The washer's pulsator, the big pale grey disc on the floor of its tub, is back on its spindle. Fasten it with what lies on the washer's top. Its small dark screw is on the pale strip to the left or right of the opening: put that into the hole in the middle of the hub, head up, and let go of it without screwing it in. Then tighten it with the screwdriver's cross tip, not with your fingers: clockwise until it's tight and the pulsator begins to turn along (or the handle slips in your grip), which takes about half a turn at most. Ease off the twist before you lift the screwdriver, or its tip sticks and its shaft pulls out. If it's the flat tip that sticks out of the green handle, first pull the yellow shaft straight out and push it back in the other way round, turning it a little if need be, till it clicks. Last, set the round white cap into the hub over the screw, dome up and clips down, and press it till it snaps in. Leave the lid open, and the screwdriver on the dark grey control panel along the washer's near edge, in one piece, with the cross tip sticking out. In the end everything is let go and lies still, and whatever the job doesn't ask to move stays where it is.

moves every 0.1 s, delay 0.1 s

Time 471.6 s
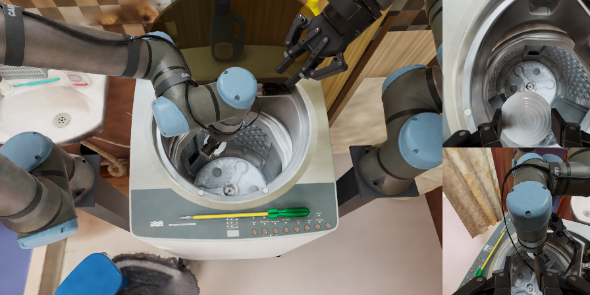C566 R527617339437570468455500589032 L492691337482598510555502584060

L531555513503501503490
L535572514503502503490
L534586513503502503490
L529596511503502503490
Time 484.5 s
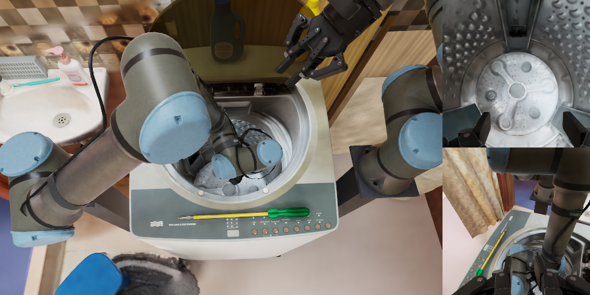C566 R527617339437571468455500589032 L510763345474595520559499581088

L499496499
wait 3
L500497500
L504488499500501499500
L509474498501502497500
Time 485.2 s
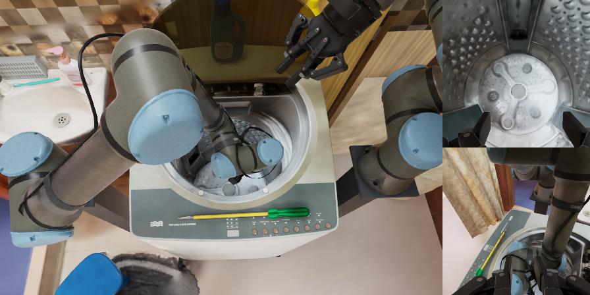C566 R527617339437571468455500589032 L510761344474595520559499581088

L514459496501504495500
L517445494502505493500
L518433492502506492500
L517422488503507491500
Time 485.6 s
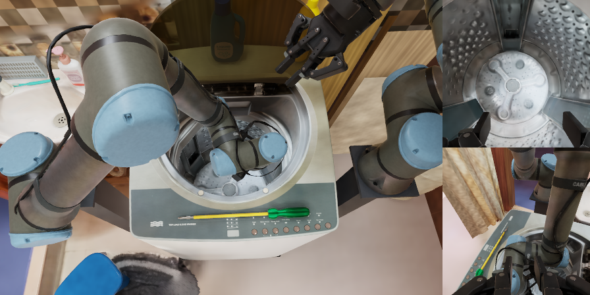C566 R527617339437571468455500589032 L516743343483596524563492577088

L514413486503508490500
L510406482504509489500
L504402480504509488500
L497399477504509487500
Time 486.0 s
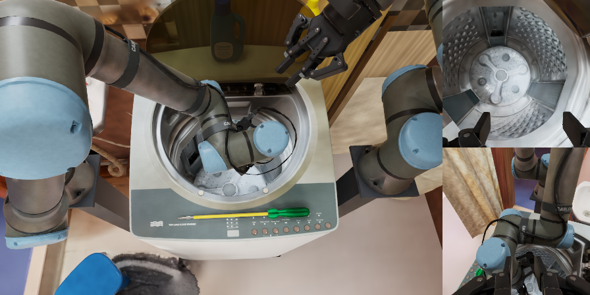C566 R527617339437571468455500589032 L520709337499596529569480569088

L489398475504510487500
L481399472504510487500
L473403471504510487500
L465408471504510486500
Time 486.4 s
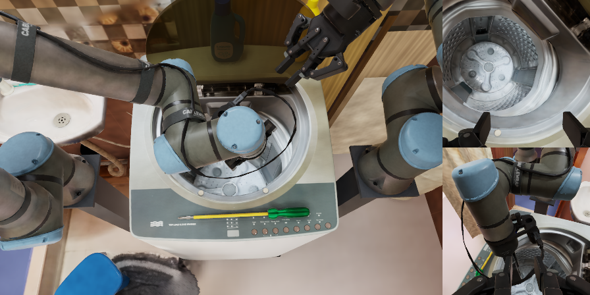C566 R527617339437571468455500589032 L514672327519592533572464559088

L459415471504510486500
L455422472504510487500
L452431474504509487500
L451440477504509488500
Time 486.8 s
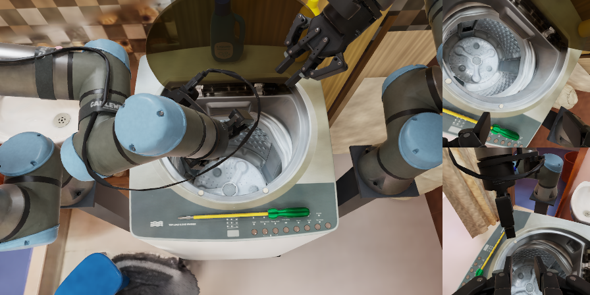C566 R527617339437571468455500589032 L499642316539586534572449547088

L450449479504508488500
L452456481503508489500
L455464484503507490500
L460471487503506491500
